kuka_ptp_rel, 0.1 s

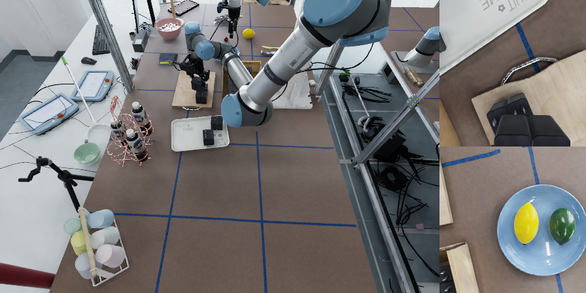R joints 38 -82 132 -102 115 75, 345 -319 202, 1 1 -100, -26 -97 -1, 87. L joints -41 -143 -83 -84 -117 -125, 535 76 141, 0 0 -100, 91 -42 0, 65. Camera 373 1117 1008, 2 -57 -82, -100 -4 0

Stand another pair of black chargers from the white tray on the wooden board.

R: GRIP(87.6)
L: PTP_REL {A1 0.77, A2 -2.04, A3 2.08, A4 -0.34, A5 0.51, A6 -4.50}
L: GRIP(24.4)
